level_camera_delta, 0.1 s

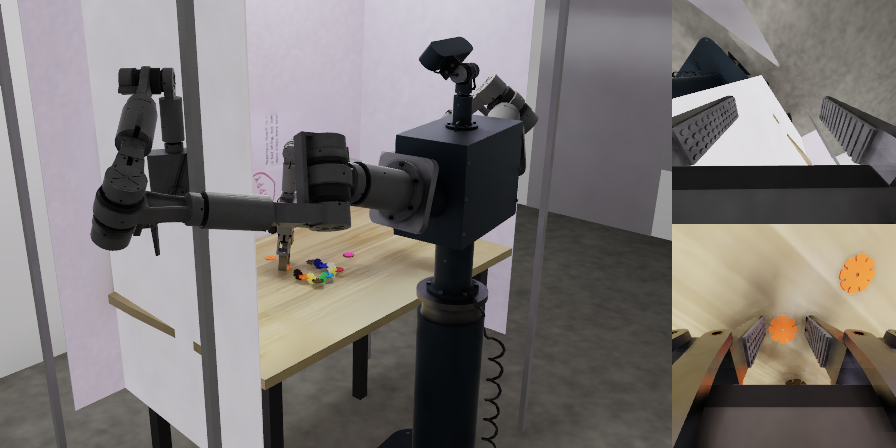R -148 823 1933, -8 100 1, 9 0 100, 43. L -294 529 1296, 0 100 1, -97 0 -22, 81. Camera 840, 0 34 94, 100 0 0

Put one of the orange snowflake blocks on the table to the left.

R500504500500500499501 L500500500
